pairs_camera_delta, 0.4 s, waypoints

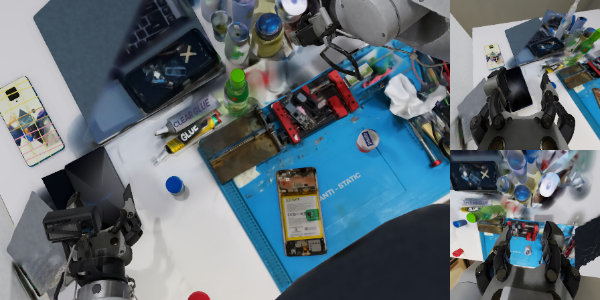R 136 -197 834, -25 -9 96, 78 -60 14, 63. L -187 71 814, -14 -83 55, 98 -17 -1, 65. Camera 953, 0 -22 -98

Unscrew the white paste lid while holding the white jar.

R: position x=+85 y=+114 z=+52 rotation rx=-11.9 ry=+9.8 rz=-3.5 grip=-1 | L: position x=+121 y=+41 z=-17 rotation rx=+21.4 ry=+3.7 rz=+16.3 grip=-1
